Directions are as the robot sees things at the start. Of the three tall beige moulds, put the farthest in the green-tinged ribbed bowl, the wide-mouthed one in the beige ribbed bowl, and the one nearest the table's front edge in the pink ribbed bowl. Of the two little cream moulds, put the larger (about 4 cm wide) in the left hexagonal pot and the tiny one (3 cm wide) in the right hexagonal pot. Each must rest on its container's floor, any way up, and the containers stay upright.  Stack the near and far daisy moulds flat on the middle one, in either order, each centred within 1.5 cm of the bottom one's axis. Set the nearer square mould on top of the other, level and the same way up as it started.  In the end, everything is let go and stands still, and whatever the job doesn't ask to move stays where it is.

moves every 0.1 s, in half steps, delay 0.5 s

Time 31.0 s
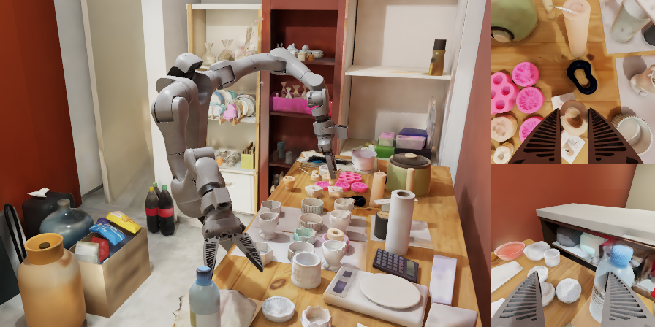C520 R494654476526545415405499470118e459652618 L593674693525596490461501408050e542550764 E500533

L451504459500510500490
L467506475e498476463
L485504486e495476472
L499492490
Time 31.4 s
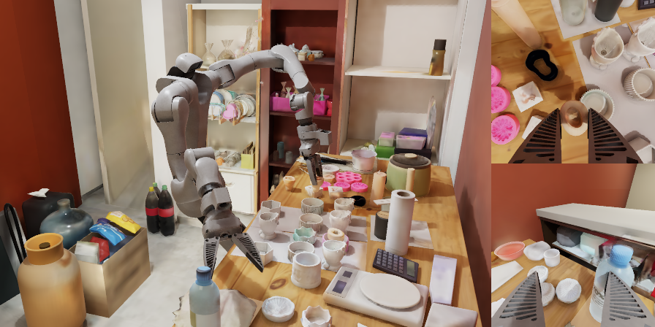C520 R494654476526545415405499470118e459652618 L574674677523596485442501419050e542547757 E500533

L501494496
hold
hold
hold
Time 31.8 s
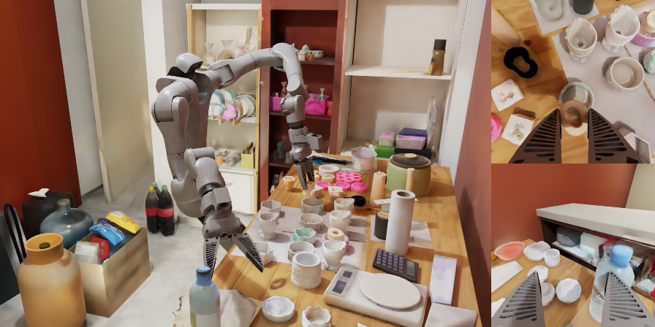C520 R494654476526545415405499470118e459652618 L567676671522596484438501421050e543545752 E500533

L511504488500502500490
L523510475
L523538475
L521562480
L511560490e511522465
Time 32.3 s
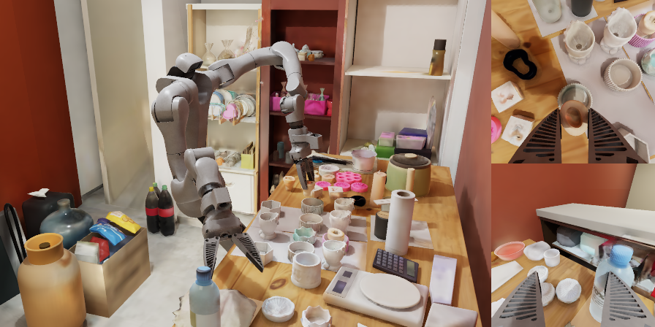C520 R494654476526545415405499470118e459652618 L567675671522596484438501421050e543544750 E500533

L504548499e506514473
L506526498
L504518501
L504510501500500500514
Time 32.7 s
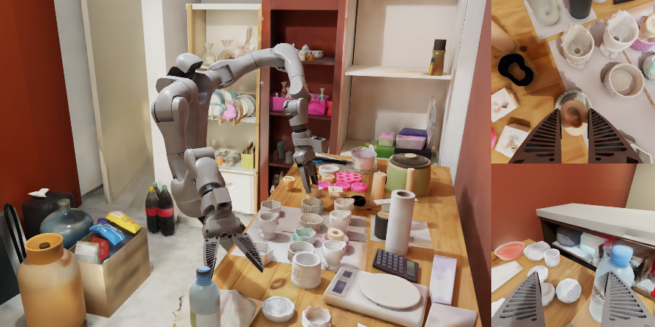C520 R494654476526545415405499470118e459652618 L571681666522596483438501422050e544546745 E500533

L504504501500500500508
L504502501500500500505
hold
hold
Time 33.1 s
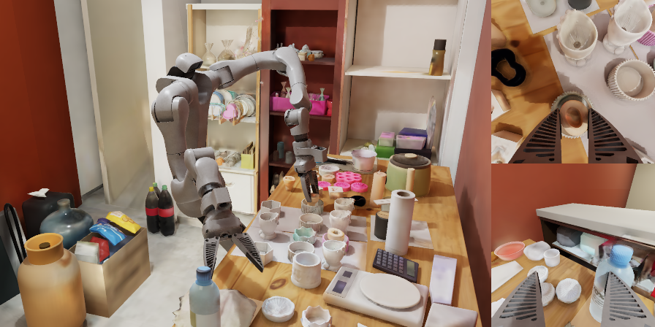C520 R494654476526545415405499470118e459652618 L571688666521596484438501422050e546549741 E500533

hold
hold
hold
hold
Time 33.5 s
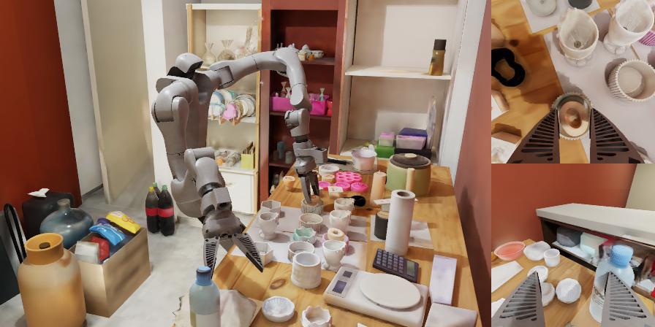C520 R494654476526545415405499470118e459652618 L571689666521596484438500422057e546549742 E500533

hold
L500488500
L500474500
L496448512
L490432520
L483438550500504500500
L475452576501506502500
L468476601503508503509
L466490608501510504509e464490600
L461500612502512506512
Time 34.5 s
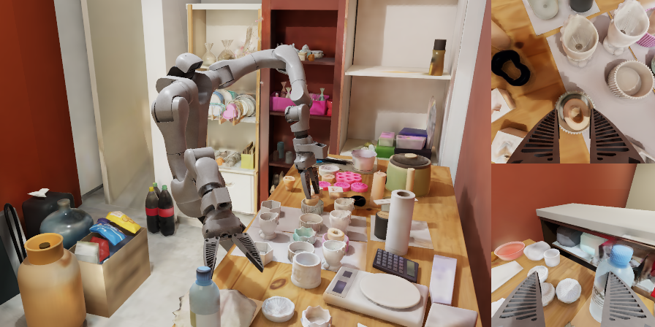C520 R494654476526545415405499470118e459652618 L570681669521596484438501422057e544545747 E500533

L464500607501512504508
L462504603501510504509
L462504597501508504506
L469500580501506502505
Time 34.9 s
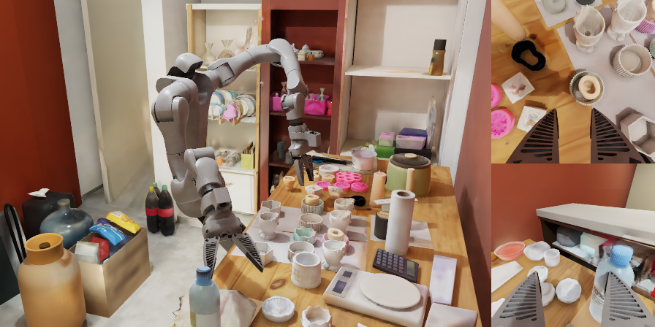C520 R494654476526545415405499470118e459652618 L564677689518597485433501426064e537542763 E500533

L476498563498504501500
L485498539
L490498522498502501500
L494498508e487504511
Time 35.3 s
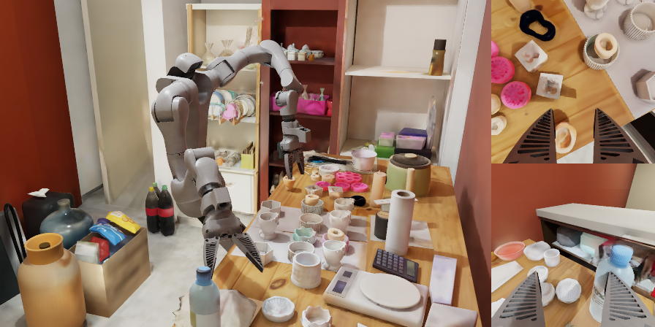C520 R494654476526545415405499470118e459652618 L556679712514598487427501432075e528546783 E500533

L496498501
L503494497
L503496495
L499498496
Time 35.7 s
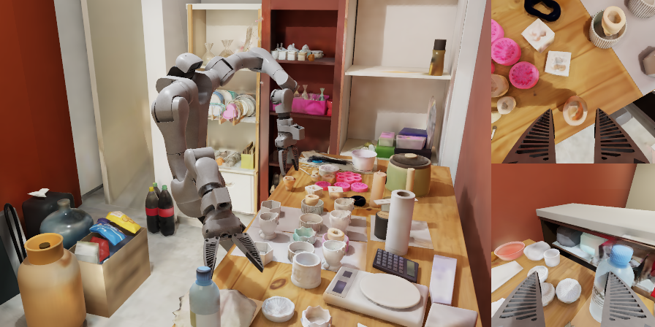C520 R494654476526545415405499470118e459652618 L553679722513598487425501434076e519552795 E500533

hold
hold
hold
hold
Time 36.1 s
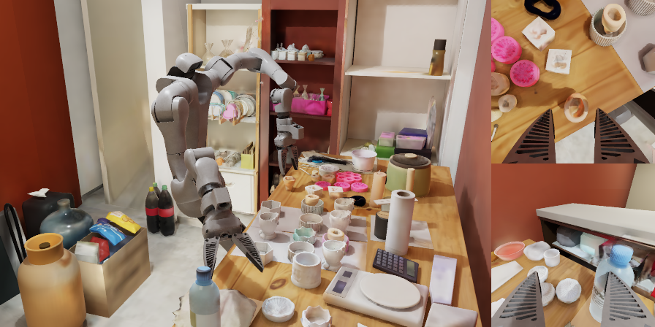C520 R494654476526545415405499470118e459652618 L553679723513598487425501434076e519553795 E500533

L499514496
L497526492
L498542494
L501552496
L499544498
L500532500
L504520499
L506514500
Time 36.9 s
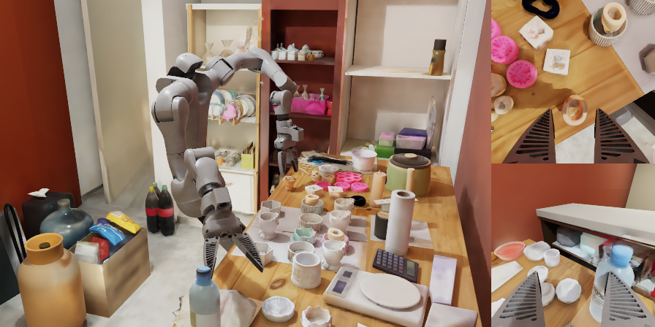C520 R494654476526545415405499470118e459652618 L553683721513598486425501434076e521553794 E500533

L506508500
L504502501
L506500500
L506500500e501490496
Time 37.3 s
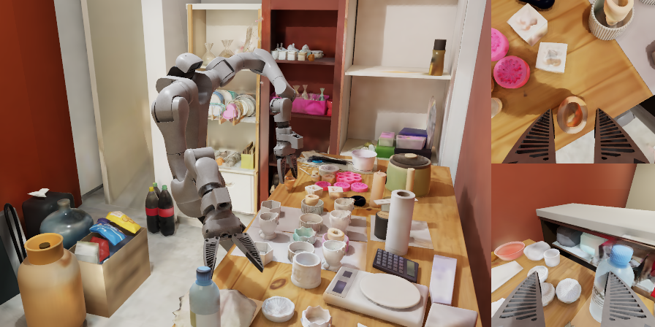C520 R494654476526545415405499470118e459652618 L552690721512598486425500434076e524555792 E500533

L506500500
L509498501
L504500501
hold
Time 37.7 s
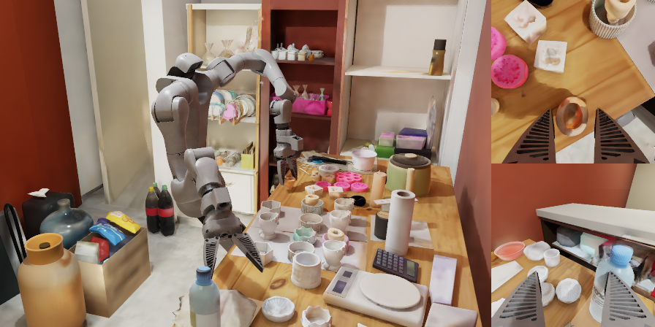C520 R494654476526545415405499470118e459652618 L552691721512598487425500434076e525555791 E500533

hold
hold
hold
L499500503498498501467
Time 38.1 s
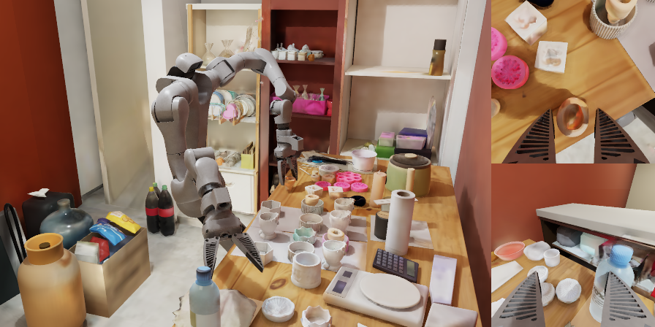C520 R494654476526545415405499470118e459652618 L553691721513598487425501434076e525554791 E500533

L500500500498500501467
L500500500500500500484
L499500503500500500487
L498500501500500500487
L500500500500500500487
L498486501
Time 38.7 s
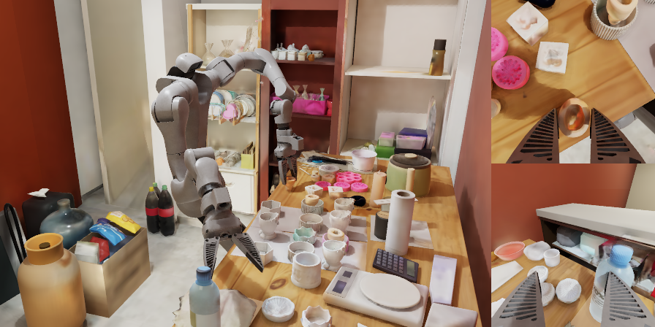C520 R494654476526545415405499470118e459652618 L553691721513598486425500434057e525554791 E500533

L497472499
L499442490
L501418483
L510416453499504498490
